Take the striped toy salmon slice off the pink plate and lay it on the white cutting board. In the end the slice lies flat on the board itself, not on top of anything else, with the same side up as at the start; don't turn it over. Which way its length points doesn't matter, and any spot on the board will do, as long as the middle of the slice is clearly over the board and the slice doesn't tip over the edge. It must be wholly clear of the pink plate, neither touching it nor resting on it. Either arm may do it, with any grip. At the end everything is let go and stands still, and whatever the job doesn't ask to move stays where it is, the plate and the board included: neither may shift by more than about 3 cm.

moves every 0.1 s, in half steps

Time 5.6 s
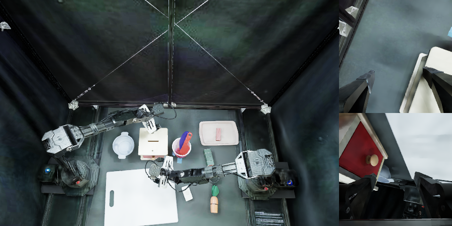C563 R476785308434566534477526406065 L484777371551582524537504407065

R521500492496506498500
R543498485492512497500
R565490479488522497500
R574480470484526499500
R568480468486522499500
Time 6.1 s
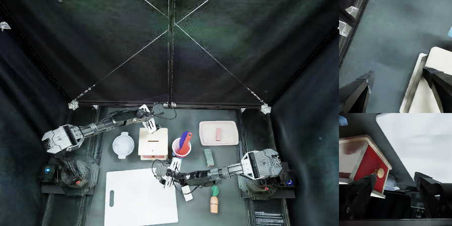C563 R487786307441571538466521408065 L484777371551582524537504407065

R571482480484524499500
R579486488482528497500
R567488491484526497500
R568490497484526497500
R576490502480530498500
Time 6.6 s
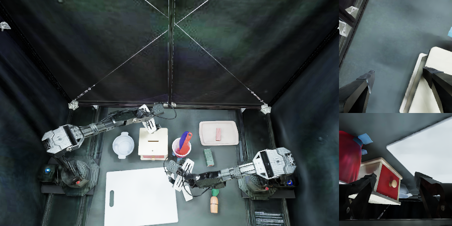C563 R503785306451577540449512415065 L484777371551582524537504407065

R562490503484526497500
R563492511484526497500
R570496520482530495500
R558496519484526497500
R558496525484528497500
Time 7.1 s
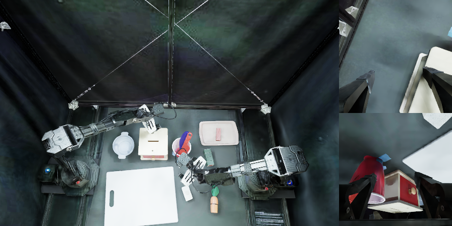C563 R516784309461584539433504426065 L484777371551582524537504407065

R565500531482530495500
R557498530486526495500
R557500534486526495500
R563502537483528493500
R555502534486524495500
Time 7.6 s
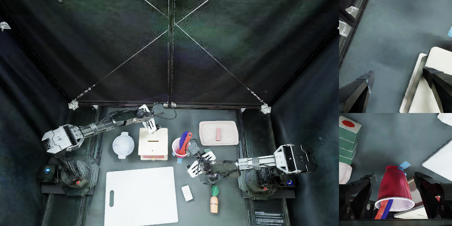C563 R529784317472589536419498441065 L484777371551582524537504407065

R555504540484526495500
R560506543481528493500
R553504540483526493500
R554506546485528493500
R554508548483526493500
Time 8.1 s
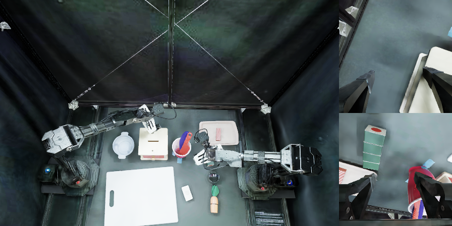C563 R541785326483594529409496458065 L484777371551582524537504407065

R552508546484524495500
R552510550484526495500
R552512552484528495500
R550512550483526493500
R550516554483526493500
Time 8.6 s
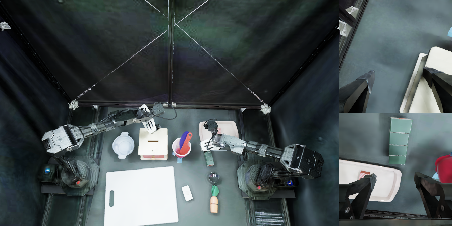C563 R553787338491597521403496477065 L484777371551582524537504407065

R549516556483526493500
R543514561484526495500
R539514565484528497500
R537516565484526497500
R535518563486526497500
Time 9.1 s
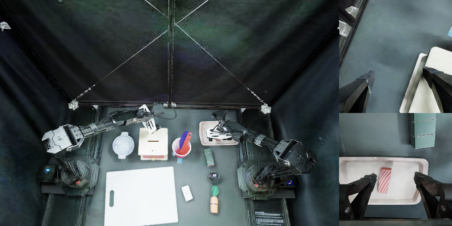C563 R565791350499600509400499497065 L484777371551583524537504407065

R522510546492518499500
R515512539494512498500
R511514535494510498500
R511514537494510498500
R511512533494510500500
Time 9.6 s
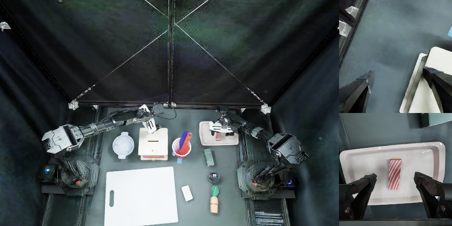C563 R570795357501600503400501507065 L484777371551583524537504407065

R508510527496508500500
R502506520498506500500
R499506516
R497508514498502500500
R497512516
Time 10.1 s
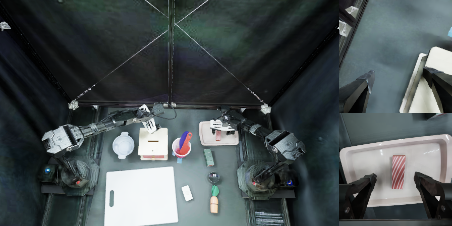C563 R572798360502600500401502511065 L484777371551583524537504407065

R497512518500504502500
R497510516
R495506510
R495500508
R494498506
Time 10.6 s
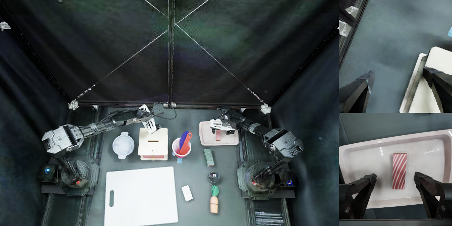C563 R572800361502600500401502512065 L484777371551583524537504407065

R494498506
R494498506
R494498506
R494498506
R494498506
R495496508
R496498506
R496498502
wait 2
R498506500500502500500
R498512500500504500500
R498512500
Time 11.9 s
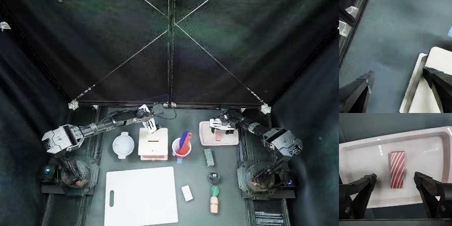C563 R571800362501600501401501513065 L484777371551583524537504407065

R500514498
R502516496
R502516494
R503518492
R503520492
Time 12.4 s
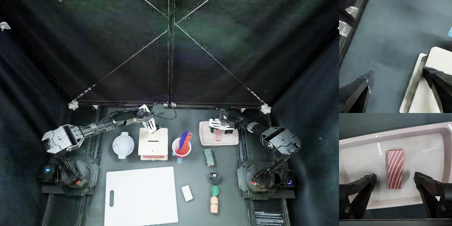C563 R571803363501600502401501513065 L484777371551583524537504407065

R505518490
R505518488
R505520488
R505518488
R505520490
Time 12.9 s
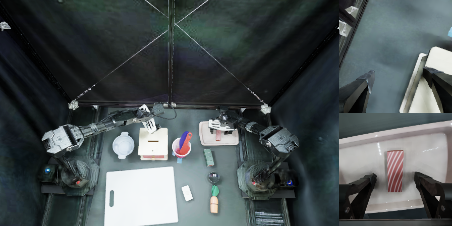C563 R571805363501600502401501513065 L484777371551583524537504407065

R507522487
R507518487
R500500500500500500500
hold
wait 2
R502500498500500500460
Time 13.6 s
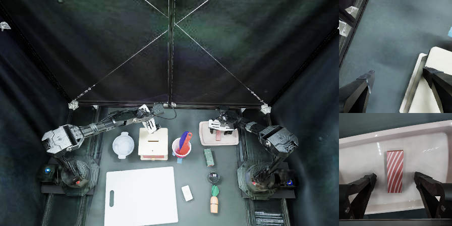C563 R571806363501600502401500513065 L484777371551583524537504407065

R502500498500500500460
R500502498500500500460
R500502496500500500467
R500502496498500500476
R500502496498500500477
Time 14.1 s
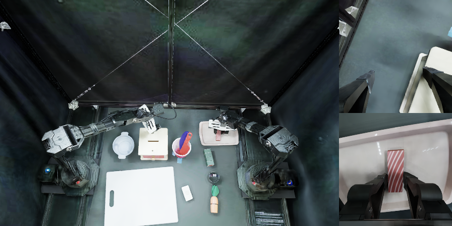C563 R571806364500600503401500513025 L484777371551583524537504407065

R500502496500500500477
R500502496
hold
R502502496
R502502496
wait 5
R497480490
R497460484
R485432459500498500490
R471414436500494500490
R455414413500490500490
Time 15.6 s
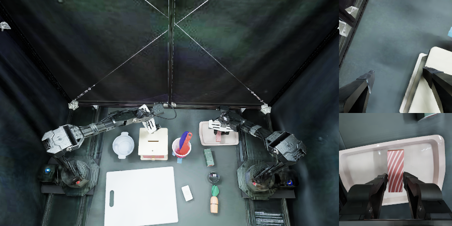C563 R568794357500600503401500513025 L484777371551583524537504407065

R448422400498490498490
R450444406498492498490
R455458419500492498490
R458464429500494500490
R472476452
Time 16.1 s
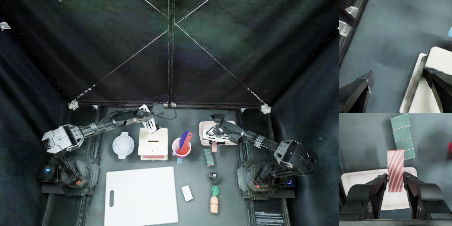C563 R558785341501600502400501508025 L484777371551583524537504407065

R466476455500494500490
R456474449
R445470436502492500490
R458478455502494502490
R458480457502494502490
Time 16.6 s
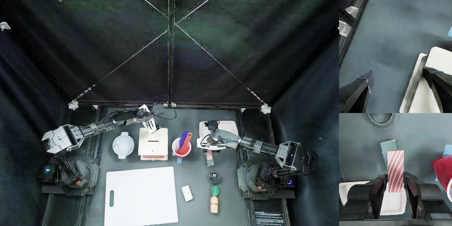C563 R550781329501600502400501504025 L484777371551583524537504407065

R450482454502496500490
R441482441500494500490
R456488455500494500490
R454492458500494500490
R446494454
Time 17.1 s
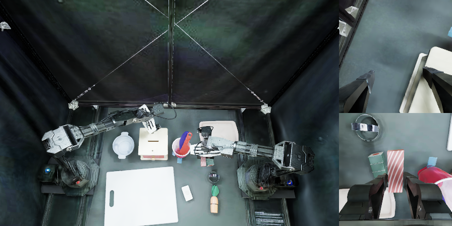C563 R539778320500600503400500502025 L484777371551583524537504407065

R435494443500494498490
R452494456500494500490
R451498460500494500490
R442502458
R432504447502494500490
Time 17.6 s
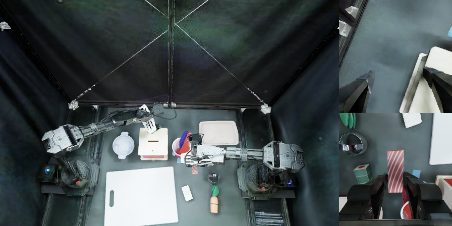C563 R527779310500600503400500499025 L484777371551583524537504407065

R451502460
R451506464
R441512463500498500490
R430514455500496500490
R449510466
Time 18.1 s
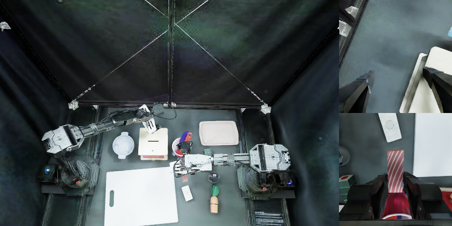C563 R517782303501600503400501497025 L484777371551583524537504407065

R449514468
R441522469500496500490
R433530461
R451518468
R454524472
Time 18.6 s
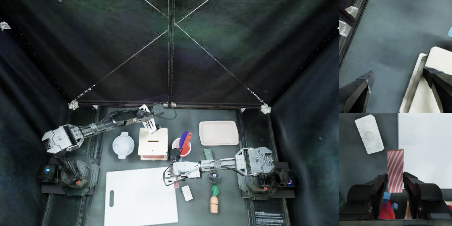C563 R505789296502600503400502494025 L484777371551583524537504407065

R452534476500498502490
R450538476
R464524481
R473520484500498502490
R477518488
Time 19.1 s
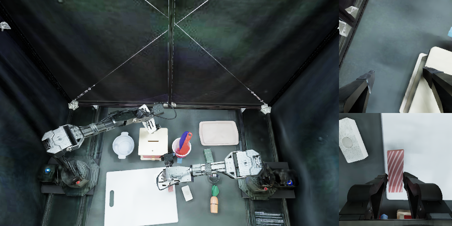C563 R498797294502600503400502493025 L484777371551583524537504407065

R479520490
R483514489
R485510489
R487502491
R489500493
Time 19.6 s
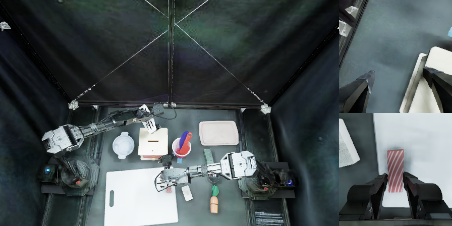C563 R496802293502600503400503493025 L484777371551583524537504407065

R491502493
R491504493
R493508493
R495502492
R495496492
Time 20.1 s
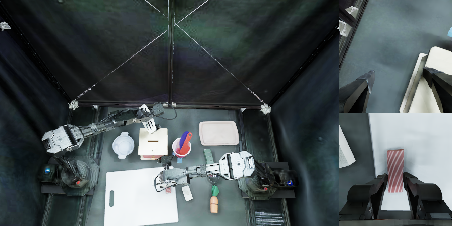C563 R495804293502600503400502493025 L484777371551583524537504407065

R497496492
R497496492
R498496494
R500494494
R498496494
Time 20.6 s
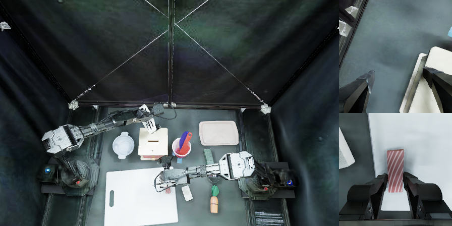C563 R495804292501600503400502493025 L484777371551583524537504407065

R498496496
R498494500
R498496502
R498496502
R498498504
R498496504
R498496502
R498496502
R498496502
R498496502
R498496502
R498496502
R498496504
R498496504
R500498504
R500498504
R500498504
R500498504
R500498504
R500498504500500502522
R500498504500500502522
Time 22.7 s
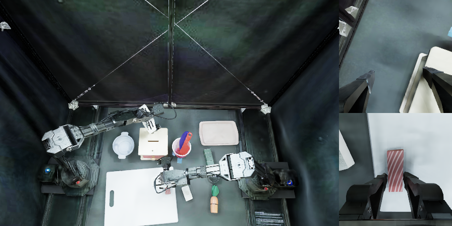C563 R494804292501600503400501493034 L484777371551583524537504407065

R500498504500500500519
R502498504
R502498504
R502498504
R502498504
R502484504500500500510
R502470502500500500510
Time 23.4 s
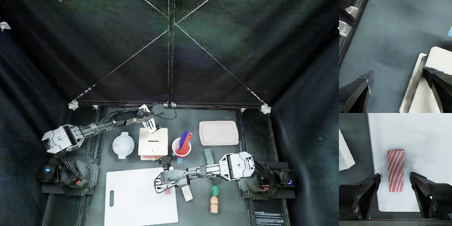C563 R495804292502600503400502493052 L484777371551583524537504407065

R500440502500500502516
R498414502500500504511
R496408502500500504506
R496410500
R498430500
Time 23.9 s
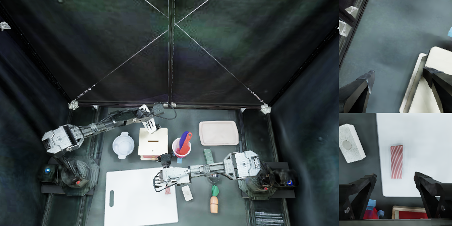C563 R495791292502600504400503493065 L484777371551583524537504407065

R498446500
R496466500
R498478500
R496482500
R496482500
R498484500
R498484500
R498484500
R498484500
R498484500
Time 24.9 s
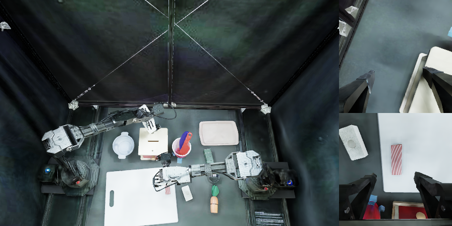C563 R495787292502600504400502493065 L484777371551583524537504407065

R498486500
R498488500
R498492500
hold
hold
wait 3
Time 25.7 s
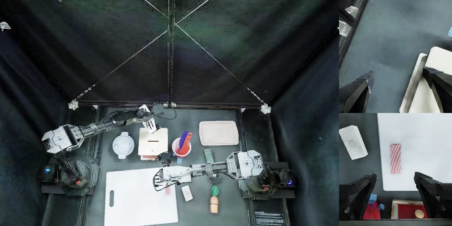C563 R494785292501600504400501493065 L484777371551583524537504407065

hold
hold
hold
hold
hold
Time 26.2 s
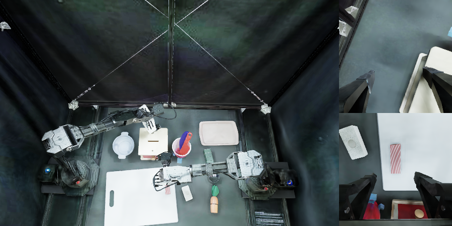C563 R494785292501600504400501493065 L484777371551583524537504407065

hold
hold
hold
hold
hold
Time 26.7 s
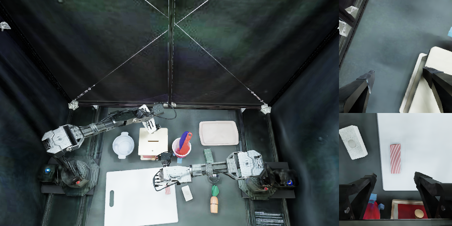C563 R494785292501600504400501493065 L484777371551583524537504407065

done
